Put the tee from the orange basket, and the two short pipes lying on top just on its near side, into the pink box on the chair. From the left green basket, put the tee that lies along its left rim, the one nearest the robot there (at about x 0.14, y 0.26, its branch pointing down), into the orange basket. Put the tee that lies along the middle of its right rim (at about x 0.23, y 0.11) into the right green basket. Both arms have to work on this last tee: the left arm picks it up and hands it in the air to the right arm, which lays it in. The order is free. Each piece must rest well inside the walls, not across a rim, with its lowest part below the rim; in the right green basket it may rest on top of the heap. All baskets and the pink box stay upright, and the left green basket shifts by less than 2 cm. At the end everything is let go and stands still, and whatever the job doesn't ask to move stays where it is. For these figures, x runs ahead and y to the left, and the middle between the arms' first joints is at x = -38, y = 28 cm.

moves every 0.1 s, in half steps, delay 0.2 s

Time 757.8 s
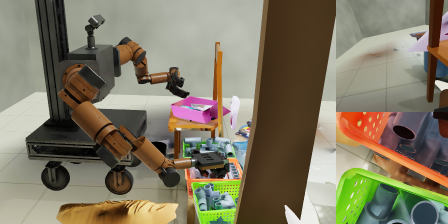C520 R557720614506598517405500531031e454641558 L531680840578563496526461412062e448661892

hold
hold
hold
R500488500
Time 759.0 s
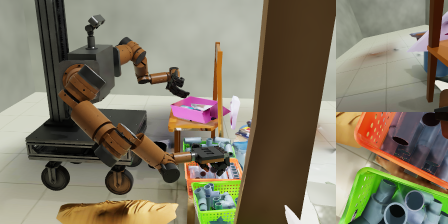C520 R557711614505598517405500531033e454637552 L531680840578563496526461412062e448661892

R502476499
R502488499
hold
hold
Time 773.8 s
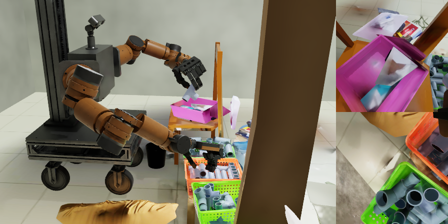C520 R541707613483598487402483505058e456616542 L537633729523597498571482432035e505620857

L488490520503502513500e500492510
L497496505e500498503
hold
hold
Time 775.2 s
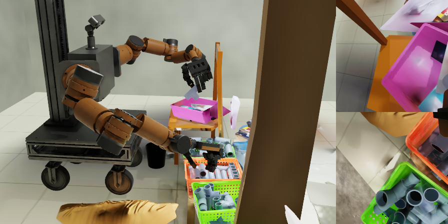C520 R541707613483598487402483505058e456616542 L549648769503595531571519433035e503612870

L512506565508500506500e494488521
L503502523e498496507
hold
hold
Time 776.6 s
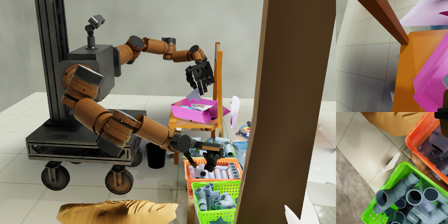C520 R541706613483598487402483505049e455617541 L552657784501593538570526434035e501612876

L499528498499500498500
L499520498
L500520500
L500526500502502499500
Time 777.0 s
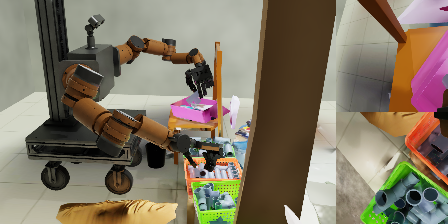C520 R541706613483598487402483505049e455618541 L552662784502593537570525433035e500615877

Re492514496 L500528500
Re490514498 L500528500
L499524498
L500524500
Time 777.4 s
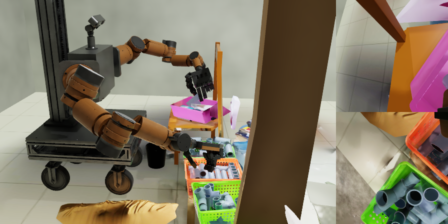C520 R541707613483598487402483505049e454619541 L553668784503593538570525433035e499618876

L500526500
L499516498
L500506500
hold
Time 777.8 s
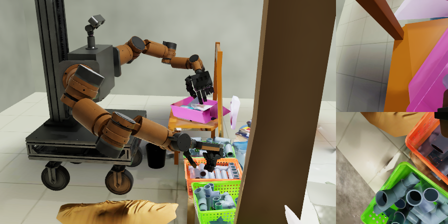C520 R541707613483598487402483505049e454619541 L552672784503593538570525433035e499620876

L500500500499500498528
L500500500499500498528
L500500500500500500507
hold
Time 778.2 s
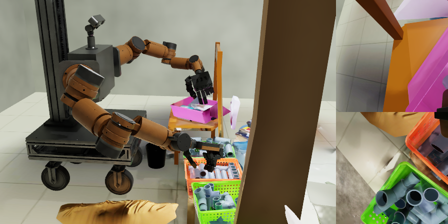C520 R541707613483598487402483505049e454620541 L553673784504593537570524433063e499620876

hold
hold
L500490500
L500480500
L500480500
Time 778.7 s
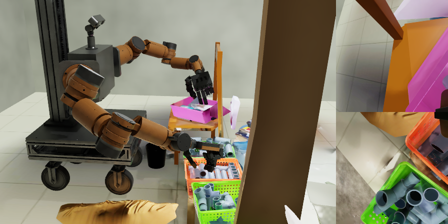C520 R541707613483598487402483505049e454620541 L553672784503593537570524433063e499620876

L500486500
L500488500
L500486500
L500486500
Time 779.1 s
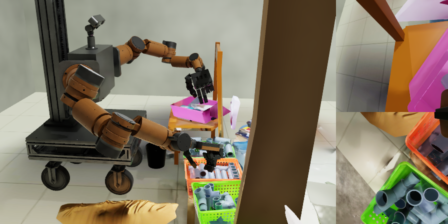C520 R541707613483598487402483505049e453620541 L552668784503593537570524433063e499618877

Re493510498 L500488500
Re493510498 L500488500
L500488500
L500490500
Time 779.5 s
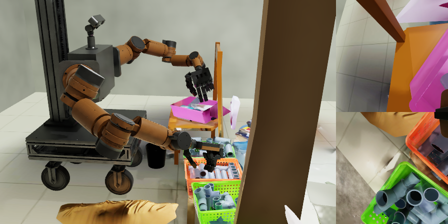C520 R541707613483598487402483505049e453621541 L552665784503593537570524433063e500617877

L500492500
L502494499
L502494499
L500494500
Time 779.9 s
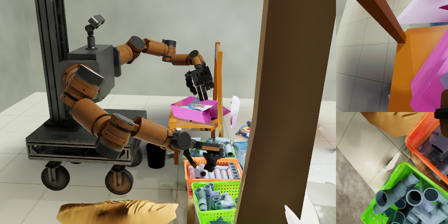C520 R541707613483598487402483505049e453621541 L552664784504593537570524433063e500616877

L501494502
L500494500
L500496500
L500496500
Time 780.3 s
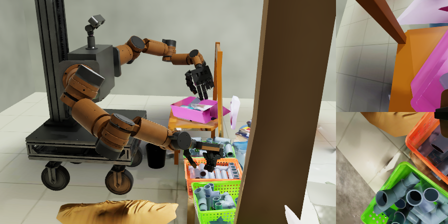C520 R541707613483598487402483505049e453621541 L552662784504593537570524433063e500615877

L500494500
L500494500
L500496500
L500496500
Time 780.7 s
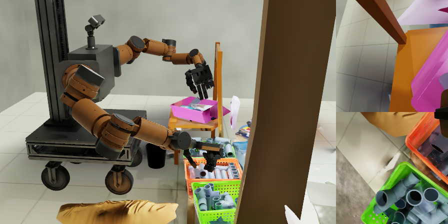C520 R541707613483598487402483505049e453621541 L552661784504593537570524433063e500615877

L500496500
L500496500
L500494500
hold
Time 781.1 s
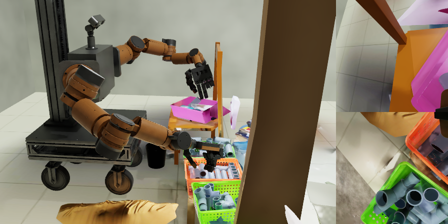C520 R541707613483598487402483505049e453621541 L552661784504593537570524433063e500614877

hold
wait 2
R497512500
R496524501
R494528502
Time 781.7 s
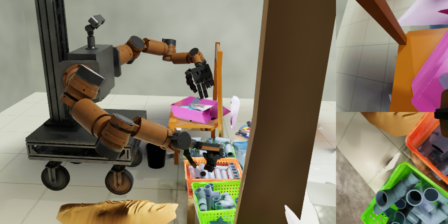C520 R541708613483598487402483505049e453622541 L552660784504593537570524433063e500614877

R493526501
R493526501
R496528501
R496528501502500499500
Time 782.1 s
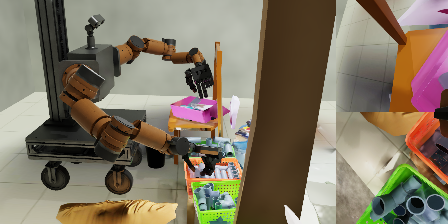C520 R540713613483598487402483505049e452625542 L552660784504593537570524433063e500614877

R496516501
R494516499
R494524499
R497518500
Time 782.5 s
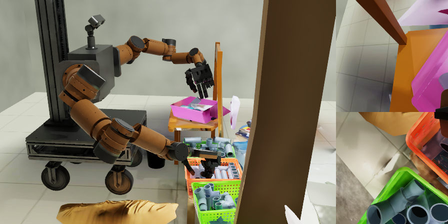C520 R539718613483598487401484505049e452628544 L552660784504593537570524433063e500614877

R500506500
hold
R500500500500500500478
R500500500500500500478
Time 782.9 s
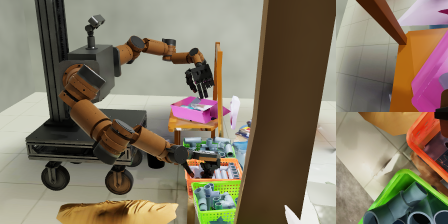C520 R539720613483598487401484505049e452629544 L552660784504593537570524433063e500614877

hold
hold
hold
hold
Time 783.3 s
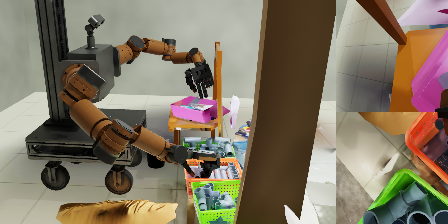C520 R539720613483598487401484505028e452629544 L552660784504593537570524433063e500614877

hold
R501488502
R503476500
R504476499
R506476501
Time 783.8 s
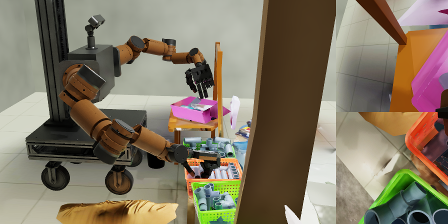C520 R539718613483598487401484505028e452628544 L552660784504593537570524433063e500614877

R506472501
R507472499
R504476499
R504476499
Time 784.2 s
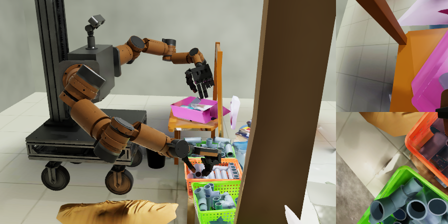C520 R540712613483598488401484505027e452625542 L552660784504593537570524433063e500614877

R506472501
R504476499
R502488499
hold
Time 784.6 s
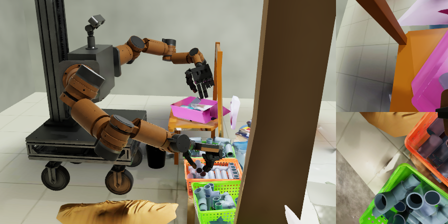C520 R541707613483598488401484505027e452622541 L552660784504593537570524433063e500614877

hold
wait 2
L499500493e502502496
L497500468501502494500e504508483
L495498437499506486500e509518470
